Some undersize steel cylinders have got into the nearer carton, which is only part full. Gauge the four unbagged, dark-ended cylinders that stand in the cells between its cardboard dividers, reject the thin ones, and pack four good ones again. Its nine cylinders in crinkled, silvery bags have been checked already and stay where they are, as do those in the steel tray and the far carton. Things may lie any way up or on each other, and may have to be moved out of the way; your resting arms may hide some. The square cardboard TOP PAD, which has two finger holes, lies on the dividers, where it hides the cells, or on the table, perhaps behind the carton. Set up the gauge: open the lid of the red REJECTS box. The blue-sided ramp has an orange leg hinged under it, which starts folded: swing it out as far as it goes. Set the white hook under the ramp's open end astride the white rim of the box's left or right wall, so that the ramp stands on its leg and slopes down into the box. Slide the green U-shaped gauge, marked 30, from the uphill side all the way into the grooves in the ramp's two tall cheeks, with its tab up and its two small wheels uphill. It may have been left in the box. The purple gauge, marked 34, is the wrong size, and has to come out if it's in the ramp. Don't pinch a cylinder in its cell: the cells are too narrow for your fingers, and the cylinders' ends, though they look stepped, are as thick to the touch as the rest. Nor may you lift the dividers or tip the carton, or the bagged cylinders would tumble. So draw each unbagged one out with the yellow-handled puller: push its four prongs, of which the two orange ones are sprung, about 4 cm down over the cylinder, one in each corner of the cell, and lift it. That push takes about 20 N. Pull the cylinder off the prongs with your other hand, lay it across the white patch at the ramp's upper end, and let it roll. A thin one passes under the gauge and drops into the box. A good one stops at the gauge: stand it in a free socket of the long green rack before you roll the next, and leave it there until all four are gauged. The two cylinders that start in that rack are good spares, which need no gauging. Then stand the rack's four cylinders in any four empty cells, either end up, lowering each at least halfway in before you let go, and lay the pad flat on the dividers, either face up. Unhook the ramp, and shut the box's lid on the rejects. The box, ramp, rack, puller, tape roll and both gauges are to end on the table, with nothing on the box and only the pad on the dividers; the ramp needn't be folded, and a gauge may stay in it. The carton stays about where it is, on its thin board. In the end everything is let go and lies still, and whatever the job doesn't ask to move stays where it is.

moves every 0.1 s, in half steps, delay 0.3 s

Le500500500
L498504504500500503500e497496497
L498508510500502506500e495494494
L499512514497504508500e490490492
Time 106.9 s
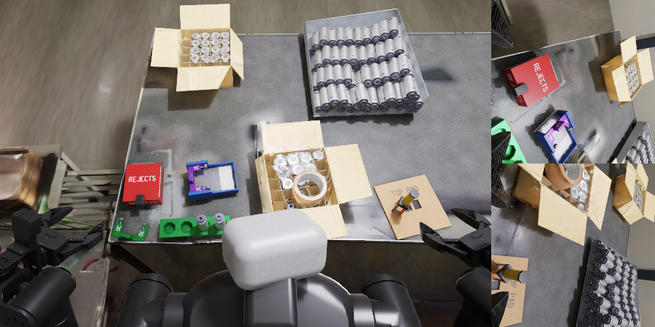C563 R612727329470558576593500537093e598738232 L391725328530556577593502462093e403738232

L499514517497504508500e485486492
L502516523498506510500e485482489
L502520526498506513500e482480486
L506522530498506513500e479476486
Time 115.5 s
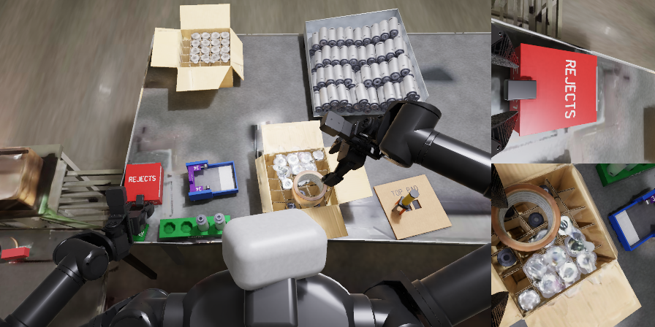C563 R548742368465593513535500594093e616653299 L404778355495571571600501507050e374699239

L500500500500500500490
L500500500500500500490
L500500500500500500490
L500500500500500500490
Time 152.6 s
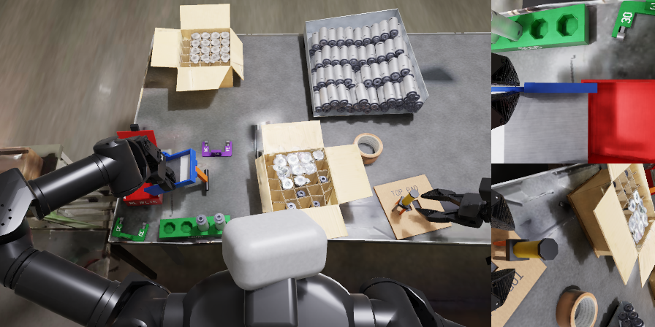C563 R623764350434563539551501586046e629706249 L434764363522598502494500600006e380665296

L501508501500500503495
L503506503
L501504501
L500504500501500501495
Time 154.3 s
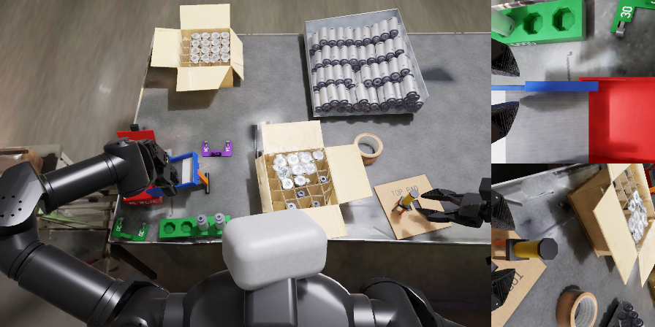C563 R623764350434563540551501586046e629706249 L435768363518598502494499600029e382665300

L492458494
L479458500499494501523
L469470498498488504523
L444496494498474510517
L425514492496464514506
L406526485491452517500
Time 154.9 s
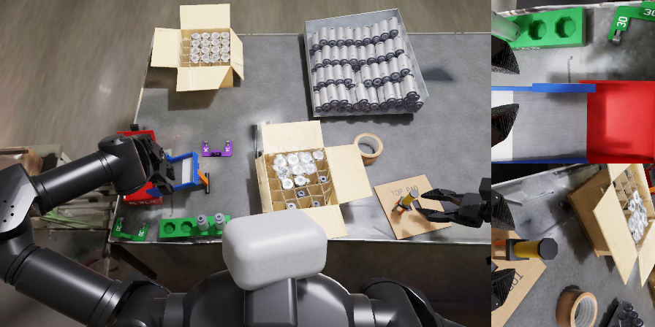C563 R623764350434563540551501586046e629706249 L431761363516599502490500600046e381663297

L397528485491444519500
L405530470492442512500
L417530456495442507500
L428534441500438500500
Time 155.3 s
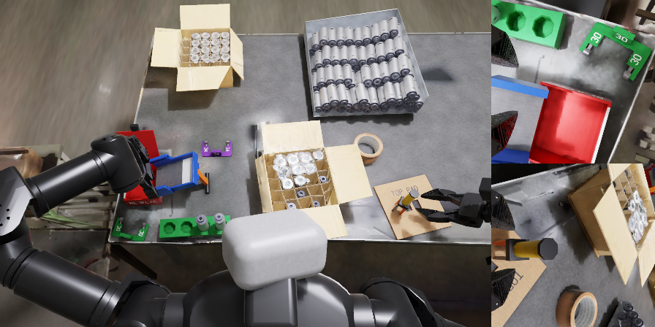C563 R623764350434563540551501586046e629706249 L416764361505600501463501593051e380664295

L441532432503438494500
L459530419511442488500e453564386
L473528414521444484500e457594345
L486528410525450483500
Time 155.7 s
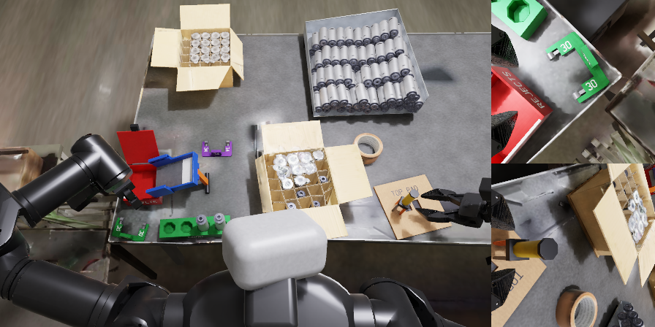C563 R623764350434563540551501586046e629706249 L399770352500600501427499568051e376671288

L490524412528454486500
L500516435520466487500e524592357
L504510456515476489500e527552402
L499502484507488496500
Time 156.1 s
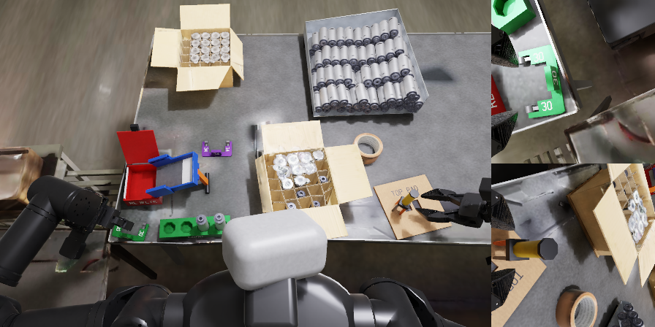C563 R623764350434563540551501586046e629706249 L392776335505598517407498536051e369688260

L502504490
hold
hold
hold
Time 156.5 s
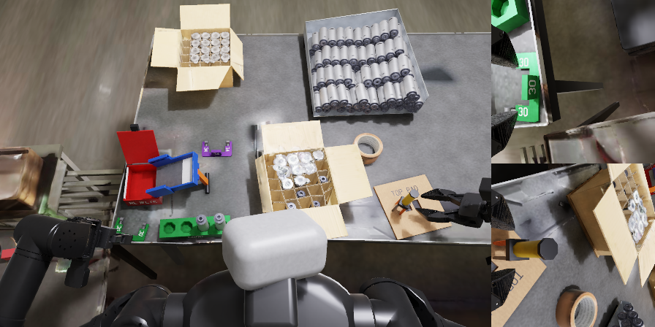C563 R623764350434563540551501586046e629706249 L392778327507596526402501522051e373699241

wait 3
R490510507501500499490 L503514503
R478518515500500497490 L504530507
R470522514499498499492 L501542507
R470522514 L504548507500502500500e492482510
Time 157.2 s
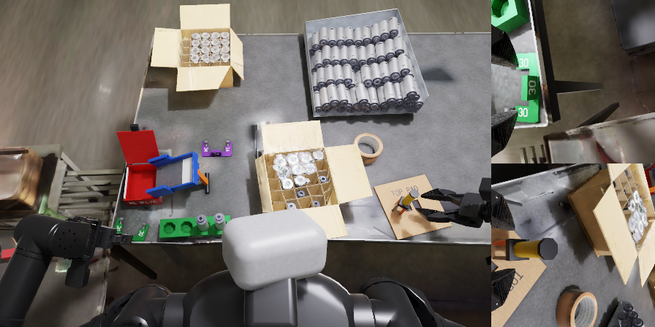C563 R623764350434563540552500586045e629706249 L392779327507596526402501522051e373699241

R475522514 L504542504e494480511
R478520512 L501538499
R487510506500500500464 L500522500499500499460
R494502503500500500464 L500508497499500499460
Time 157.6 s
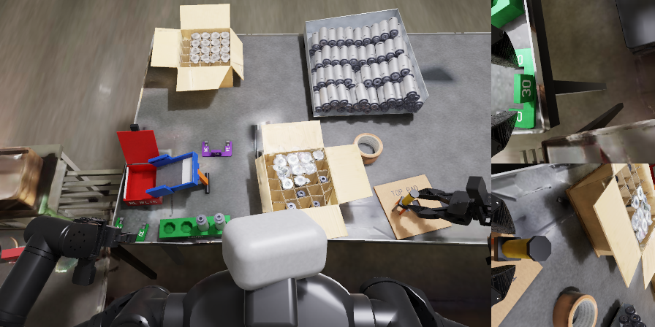C563 R618768353434564540551500586036e628707250 L393786330507596527403501522051e372697243

R499500501500500500474 L499500499500500500460
R500500500500500500479 L497500500500500500465
R500500500500500500479 L499500499500500500465
R500500500500500500479 L499500499500500500465
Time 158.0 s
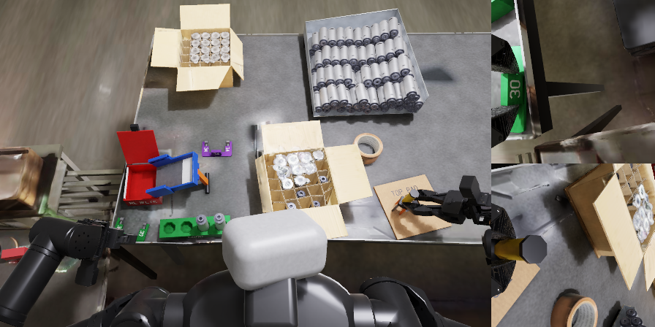C563 R616770354434564540551500586022e628707251 L393790330508596526403502523036e372696244

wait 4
L498480504
L500458508
R500476500 L500438524504506502490
R500450500 L500432527504514502490
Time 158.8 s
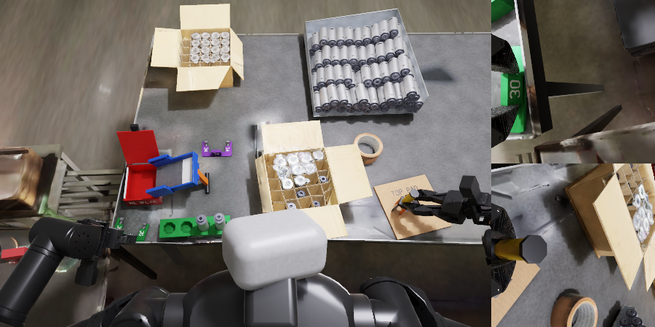C563 R616770354434564540551500586022e628707251 L393789329508596526403502523036e372696244

R499428501 L504432531503536500490
R497420500 L503436533504552502490e489458524
R483414499501496499490 L515440535501560504490e488450535
R467414500501494499490 L524448538497562506490
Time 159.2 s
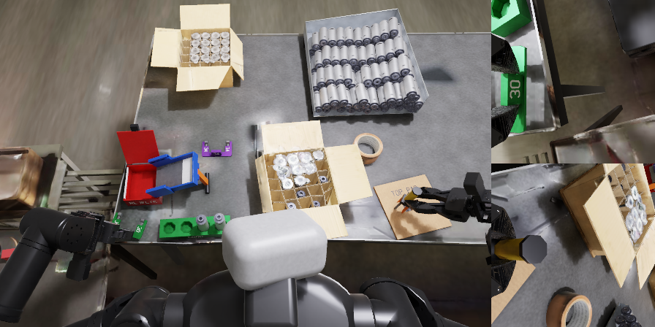C563 R616763354434564540552500586022e629706249 L394779332511596525405503531036e371694247

R441408497500488500490 L543448556498562504490
R421402493500482500490 L556450568501560501490
R405410494503478500490 L566454578505558493490
R397424494503478500490 L567458580508552488490
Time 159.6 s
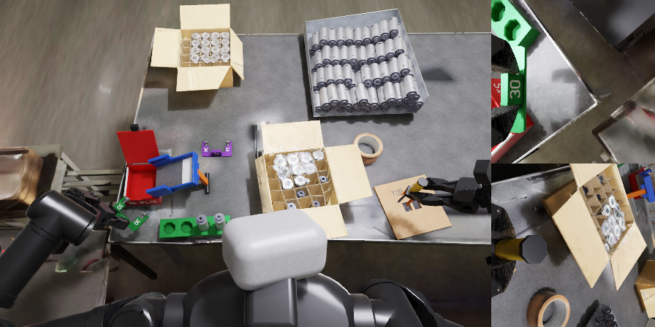C563 R611746354433564538549501587022e630702248 L397767339518597518427501568036e369686254

R389458490501476499490 L567462583508546479490
R384482492501476499490 L570464583510542472490
R376500488500474500490 L565468581509536471490
R367500488500472500490e512448546 L566470578507534469490
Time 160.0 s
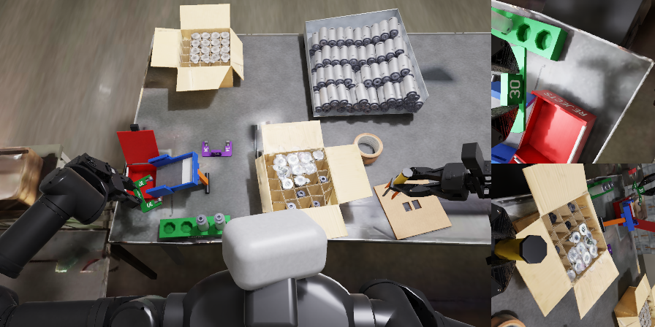C563 R592730352428564528536500593022e631698250 L411758355531594512460502592036e369682269

R366502486500470500490e511434557 L552480566505528476490
R368508482497470500490 L539494551504520483490
R371516482496472498490 L530518530501512489490
R371520482496472498490 L523540514500506494490
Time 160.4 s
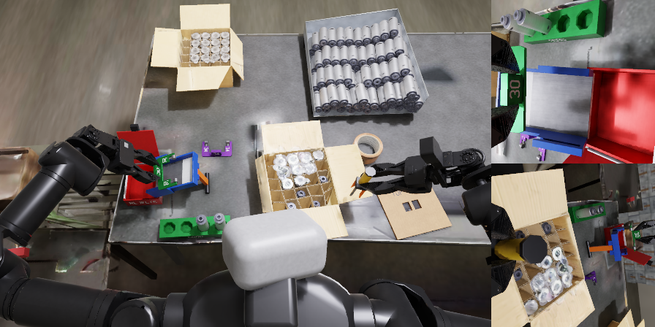C563 R566727351424563515519499598022e633690258 L425750370554584506487501599036e373680283

R378538481496474498490 L517546504
R388554483496474498490 L516542499
R419550485496482498490 L511522501
R445540487496488498490 L506508500
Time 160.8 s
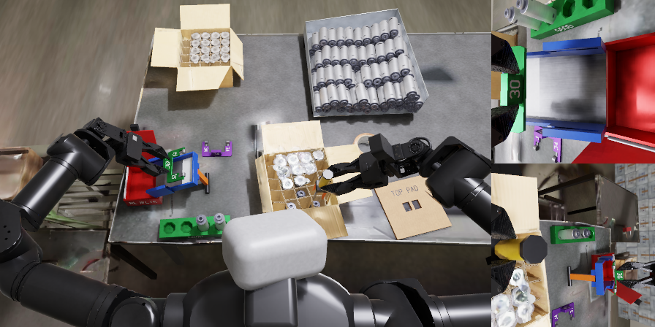C563 R539729349422563500499498600022e632673275 L431755376559580502495501600036e376682292

R473518494499494501490 L503498503
R492508497 L504498502
L504498502
L504498502
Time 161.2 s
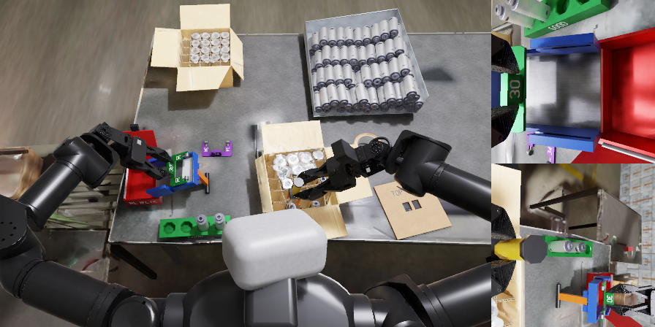C563 R523737347423563490487500599022e625664291 L432759376559580502495501600036e377683293

L504498502
L504498502
L503498500
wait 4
L493500501
L486504502499498501490
L480508502
L480510499
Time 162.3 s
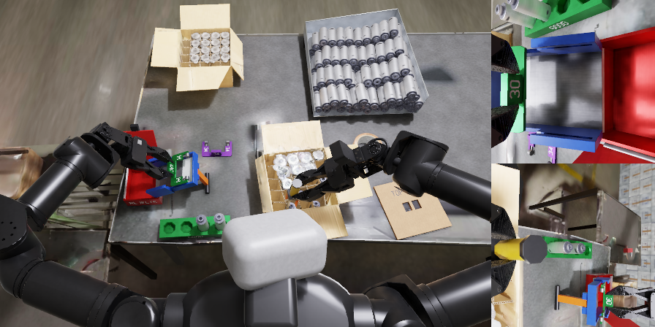C563 R523738347423563490487500599022e625665292 L432759376560580502496501600036e377683293

L480512499
L479512498
L478512496
L478510496
